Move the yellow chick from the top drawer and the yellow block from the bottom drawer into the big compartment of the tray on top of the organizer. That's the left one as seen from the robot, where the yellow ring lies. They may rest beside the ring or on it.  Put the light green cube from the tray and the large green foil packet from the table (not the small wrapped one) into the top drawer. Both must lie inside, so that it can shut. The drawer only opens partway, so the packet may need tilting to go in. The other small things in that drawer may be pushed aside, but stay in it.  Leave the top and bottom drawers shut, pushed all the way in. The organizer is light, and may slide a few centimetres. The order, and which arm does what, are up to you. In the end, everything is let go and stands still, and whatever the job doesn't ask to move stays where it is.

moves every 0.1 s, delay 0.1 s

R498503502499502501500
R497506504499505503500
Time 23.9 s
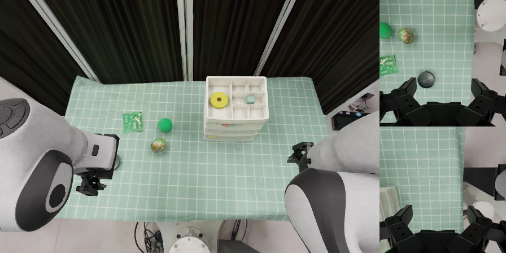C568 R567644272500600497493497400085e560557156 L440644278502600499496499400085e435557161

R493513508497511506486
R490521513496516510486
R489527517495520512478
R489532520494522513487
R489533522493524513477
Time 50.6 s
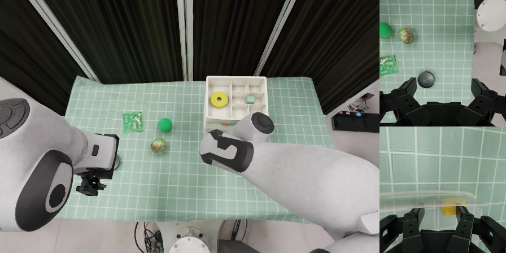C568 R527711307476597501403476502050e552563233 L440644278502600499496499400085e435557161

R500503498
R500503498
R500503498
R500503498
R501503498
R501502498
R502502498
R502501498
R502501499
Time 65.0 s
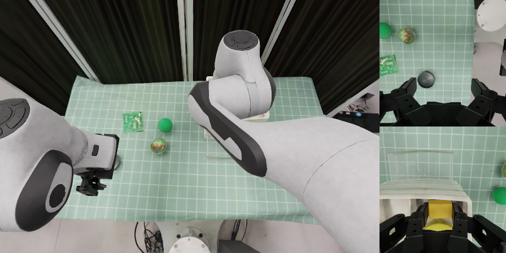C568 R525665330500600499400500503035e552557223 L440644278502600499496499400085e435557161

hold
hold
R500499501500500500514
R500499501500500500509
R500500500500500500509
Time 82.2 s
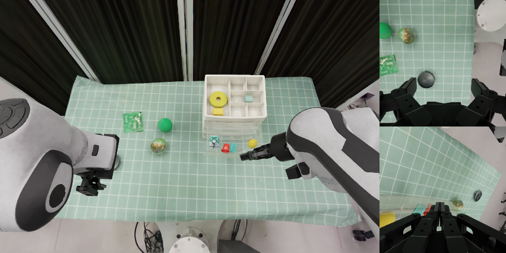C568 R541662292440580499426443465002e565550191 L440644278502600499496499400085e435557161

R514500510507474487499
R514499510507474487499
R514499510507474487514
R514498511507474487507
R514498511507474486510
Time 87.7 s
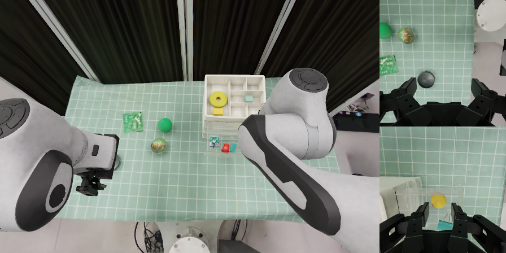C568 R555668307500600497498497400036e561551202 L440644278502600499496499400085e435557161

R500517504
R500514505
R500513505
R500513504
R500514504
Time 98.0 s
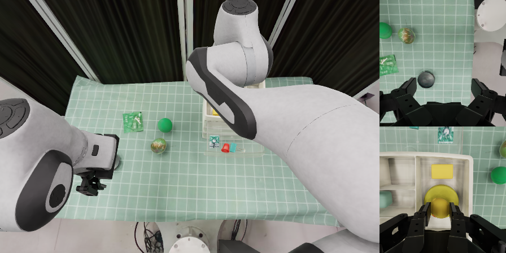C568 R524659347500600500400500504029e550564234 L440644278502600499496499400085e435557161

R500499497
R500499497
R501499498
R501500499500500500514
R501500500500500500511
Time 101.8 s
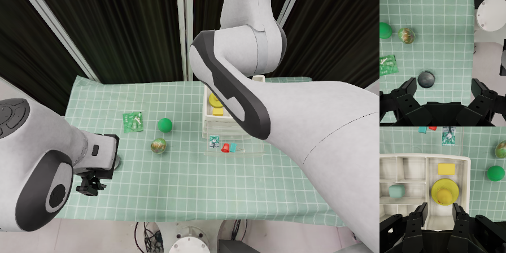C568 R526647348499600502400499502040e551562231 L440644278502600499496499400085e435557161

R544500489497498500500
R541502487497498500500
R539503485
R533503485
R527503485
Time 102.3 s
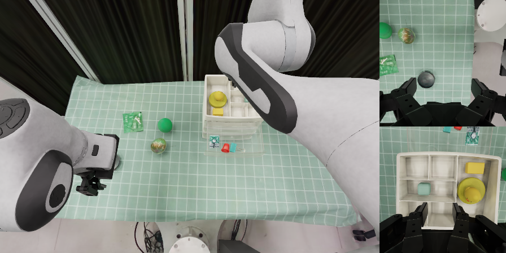C568 R543646348500600501400500500040e555561230 L440644278502600499496499400085e435557161

R518502486
R512506487
R509508488
R507510488
R508511490
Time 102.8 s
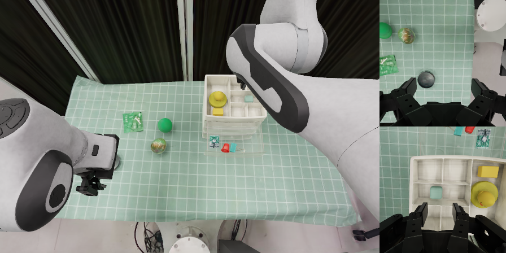C568 R549648347500600499400500500040e556560230 L440644278502600499496499400085e435557161

R507509491
R507509492
R506509493
R505509493
R504507493
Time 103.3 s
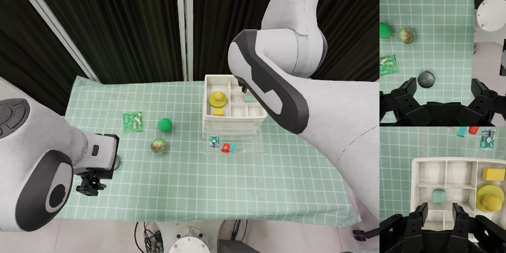C568 R551651346500600499400500500040e557560230 L440644278502600499496499400085e435557161

R503505494
R503503494
R503502494
R503502494
R503502494
R503502494
R503502494
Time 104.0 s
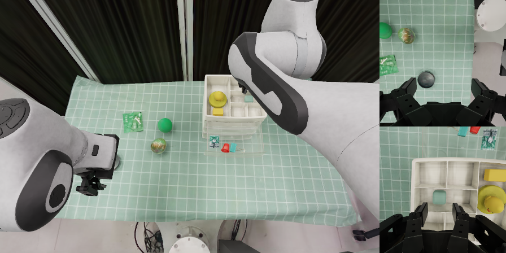C568 R551652346500600499400500500040e557560230 L440644278502600499496499400085e435557161

R502501495
R501500495
R499499497
R498499498
R498499499
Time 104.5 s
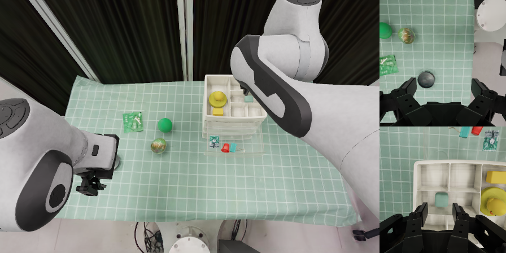C568 R552652345500600499400500500040e557560229 L440644278502600499496499400085e435557161

R498500499
R498500500
R498500500
R498499500
R498499500
R498499500
R498499500
R498499500
R498499500
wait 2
R500505500500501500500
R499511500500503500500
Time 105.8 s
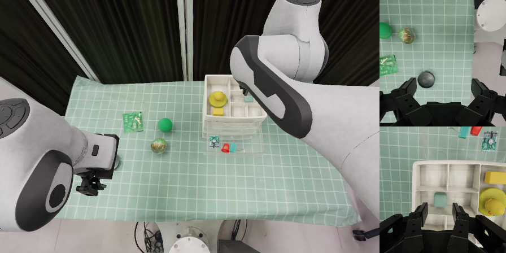C568 R551652344500600499400500500040e557559228 L440644278502600499496499400085e435557161

R499518500500503500500
R499522500500503500500
R499520501500503499500
R499519502
R499517504
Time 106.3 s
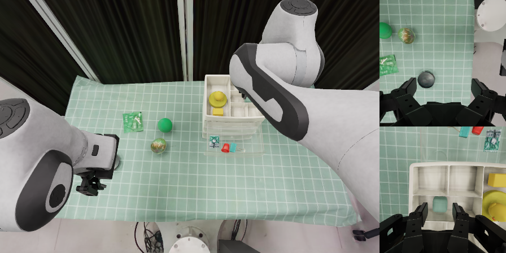C568 R551657343499600500400499500040e557560228 L440644278502600499496499400085e435557161

R499515504
R499515505
R499515505
R499513505
R499513505
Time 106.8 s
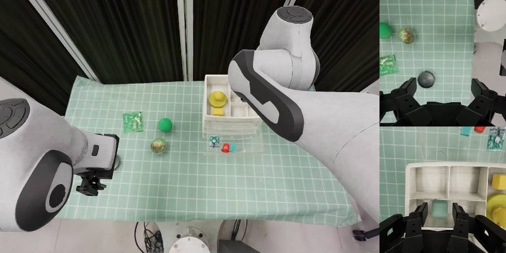C568 R551661343499600500400499500040e557560229 L440644278502600499496499400085e435557161

R499514505
R499511505
R499509505
R499507505
R499506505
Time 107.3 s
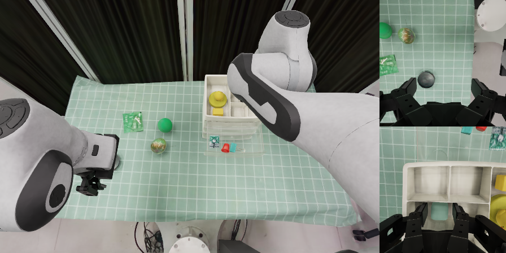C568 R551663343499600500400499500040e557561230 L440644278502600499496499400085e435557161

R499506505
R499505504
R500503504
R500501504
R500499504
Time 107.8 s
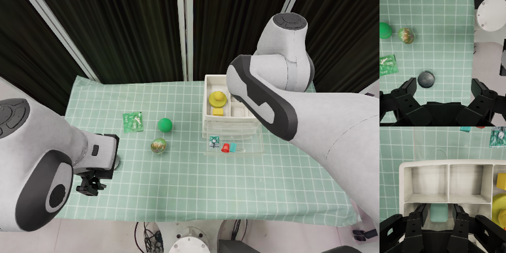C568 R551665343500600500400500503040e557561231 L440644278502600499496499400085e435557161

R500498503
R500498503
R500498503
R500498503
R500498503
R500498503
R500498503
R500499502
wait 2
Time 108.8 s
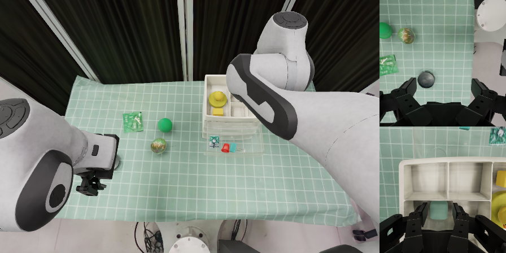C568 R551664344500600500400500503040e557561231 L440644278502600499496499400085e435557161

R500501500499500500460
R500500500499500500460
R500500500499500500464
R500500499499500500472
R500500498499500500473
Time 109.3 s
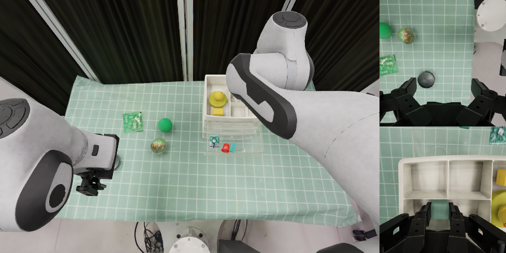C568 R551664345500600500400500503027e557561231 L440644278502600499496499400085e435557161

R500500498499500500473
R500500498499500500473
hold
hold
hold
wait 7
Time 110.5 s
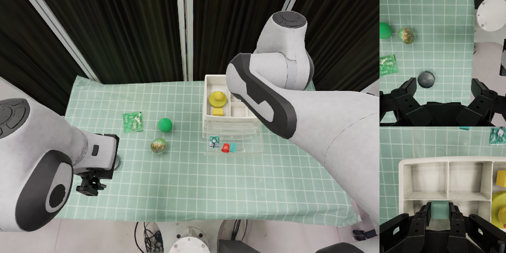C568 R551664344500600500400500503027e557561232 L440644278502600499496499400085e435557161

R500490500
R500479500
R500467500
R500457499
R500450497
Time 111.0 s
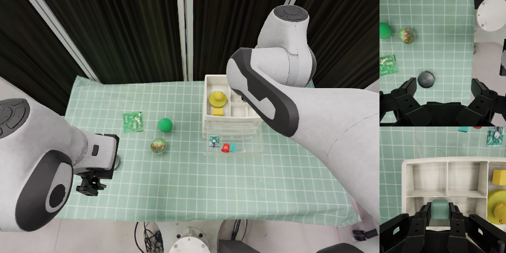C568 R551660345500600498400500503027e557561231 L440644278502600499496499400085e435557161

R500447496
R496454488
R492461480
R486477468
R481489459
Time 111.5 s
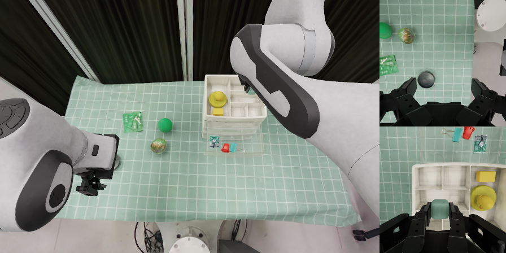C568 R549645343499600499400499503027e557558226 L440644278502600499496499400085e435557161

R479499451
R486502459
R487503458502499498490
R487503458504499498490
R484504454504499498490
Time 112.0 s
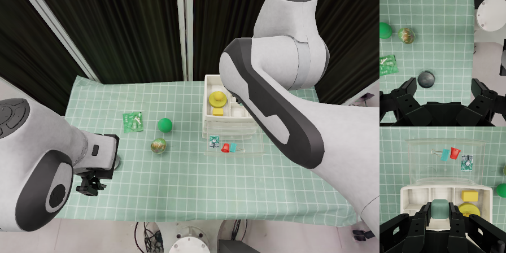C568 R541644331498600496400498503027e557555217 L440644278502600499496499400085e435557161

R487503463505499498490
R486503461505499498490
R486503459505500499490
R487504461505500499490
R489511465505499499490
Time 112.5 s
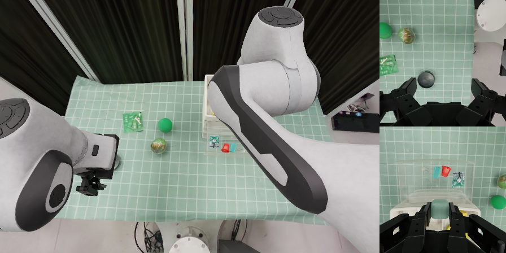C568 R534645318499600495400499503027e558552208 L440644278502600499496499400085e435557161

R490518469505499499490
R496528480505499499490
R500535489505500499490
R503539496505500499490
R505540501504500499490
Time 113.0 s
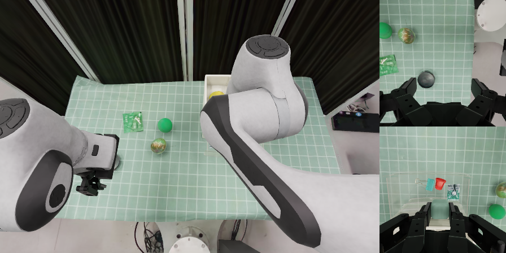C568 R530652311499600496400499503027e558551203 L440644278502600499496499400085e435557161

R505541504504499499490
R505541506504499499490
R505540507504499499490
R506536507503499499490
R506528505503499499490
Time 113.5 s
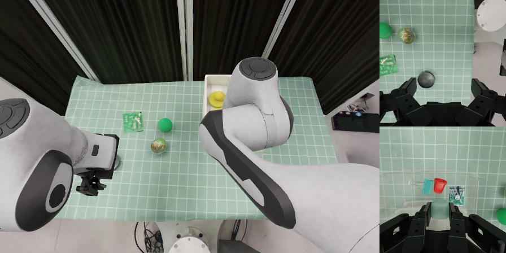C568 R530666312499600497400499504027e557552208 L440644278502600499496499400085e435557161

R506523505503499499490
R505518504504499499490
R505513503504499499490
R505512503504499499490
R505512502504498499490
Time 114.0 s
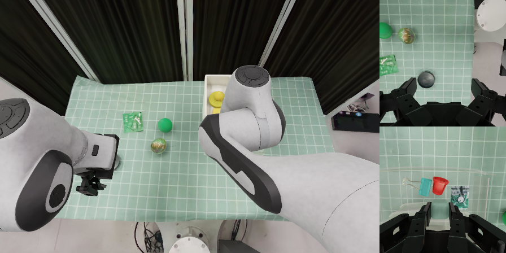C568 R530673313499600496400499504027e555553213 L440644278502600499496499400085e435557161

R505512502504498499490
R505510502504498499490
R505510502504498499490
R505511502504498499490
R506510501504498499490
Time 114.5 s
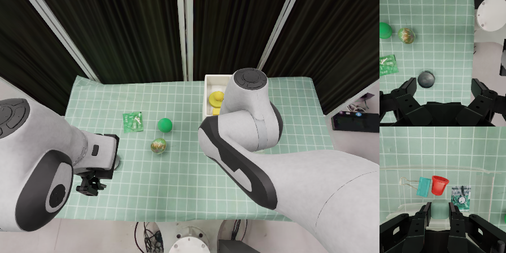C568 R530676313499600497400499504027e555554215 L440644278502600499496499400085e435557161

R506508501503498499490
R506506501503498499490
R505504501504498499490
R505503501504498499490
R505502501504498499490
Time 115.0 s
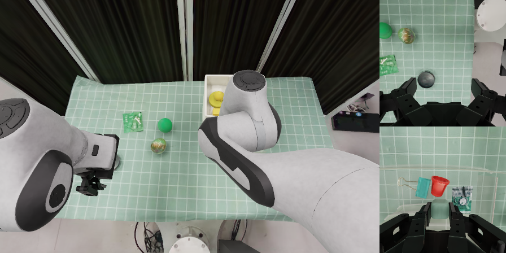C568 R530678313499600496400500504027e555555216 L440644278502600499496499400085e435557161

R505502501504498499490
R505502501504498499490
R505502501504498499490
R505502501504498499490
R505502501504498499490
R505502499
R504501498
R504499498
R503498498
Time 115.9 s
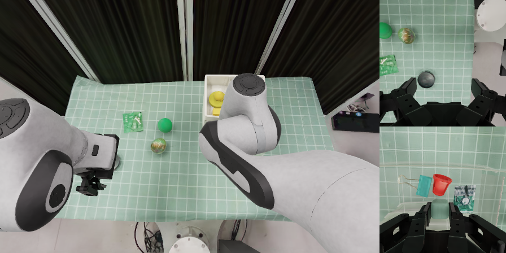C568 R531680314500600499400500503027e555555216 L440644278502600499496499400085e435557161

R502497498
R502497498
R502497498
R502497498
R502497498
R502497498
R502497498
R501498499
hold
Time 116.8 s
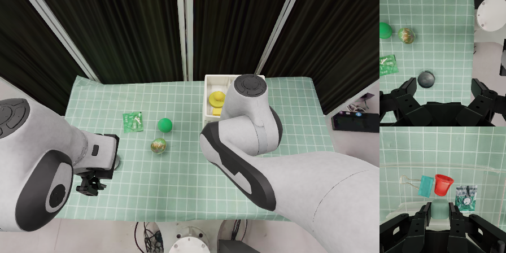C568 R532679314500600500400500503027e555554216 L440644278502600499496499400085e435557161

hold
hold
R499500500499500500514
R499500500499500500511
R499500500499500500511
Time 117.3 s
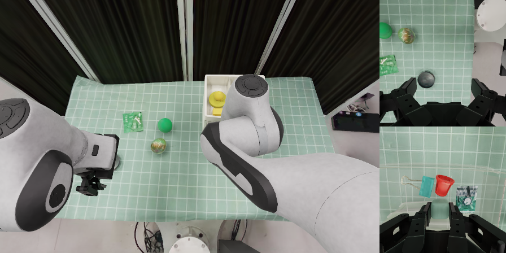C568 R532679314500600500400500503030e555554215 L440644278502600499496499400085e435557161

R499500500499500500505
hold
hold
hold
hold
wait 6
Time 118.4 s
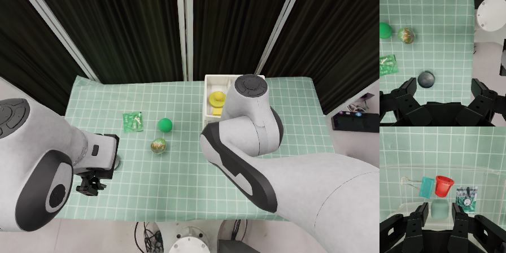C568 R532679313500600500400500503038e555554215 L440644278502600499496499400085e435557161

hold
hold
hold
R499502501
R499502501
R499502501
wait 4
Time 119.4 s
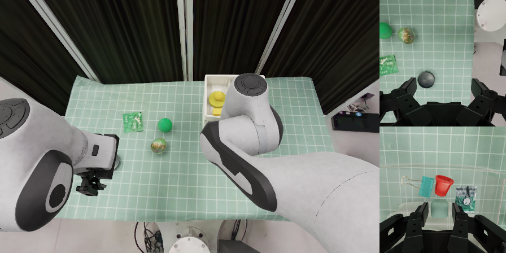C568 R532679314501600499400501503038e555554215 L440644278502600499496499400085e435557161

hold
hold
hold
hold
R500488498 L499506508500505500460
R500477497 L498512516500509500460
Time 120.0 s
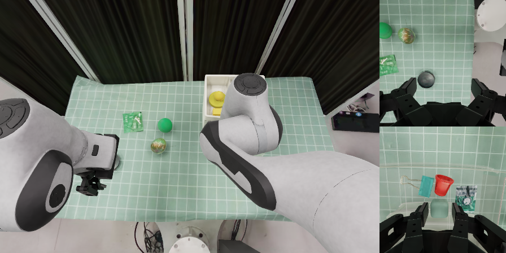C568 R532679314501600499400501503038e555554215 L440644278502600499495499400084e435557161

R500464495 L496520528499516501460
R500454493 L494528537498520501460
R500457492 L494526535498518502460
R501457488501500501500 L494528539497520502460
R503458485 L494528542497522502460
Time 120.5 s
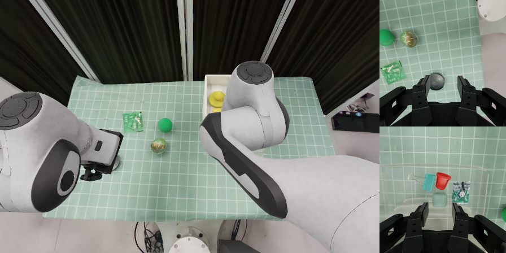C568 R531668314500600499400500503038e556553211 L439650286501600500478501402039e434554170

R503465485501500502500 L495523537498519502466
R509470475501501508500 L494525539498520502476
R514474466502502514500 L494526541498521502486
R517480462502501515500 L494524538498520502500
R522482454502501517500 L494526539498520502500
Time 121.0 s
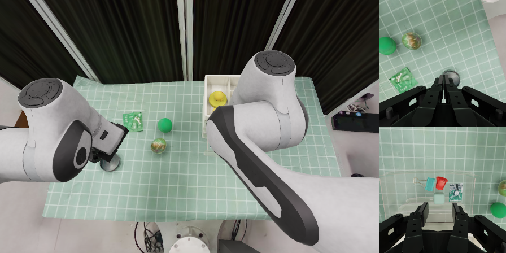C568 R532657310493600500400493504038e559551201 L437658298500600499456499410001e434550187

R522482449503501518500 L494527540498520503500
R520484448503501518500 L494526539498519503500
R521484446504501519500 L493527540498520503499
R520484444504501520500 L493528542498521502499
R518485447504501520500 L493527540498520502499
